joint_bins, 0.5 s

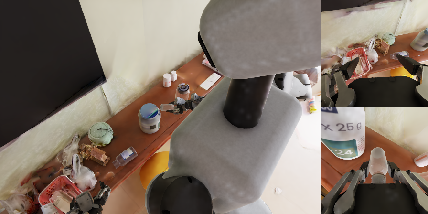R joints -92 39 14 105 24 -5 3, 389 -258 59, 76 26 -60, 47 -86 22, 46. L joints 119 -73 -71 -134 -24 27 34, 293 343 249, 78 -19 -59, -24 -97 0, 100. Camera -14 269 995, 39 -44 -81, -75 -66 0

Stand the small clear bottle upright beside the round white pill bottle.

201 110 97 126 105 56 77 2 128 128 128 128 128 128 128 255
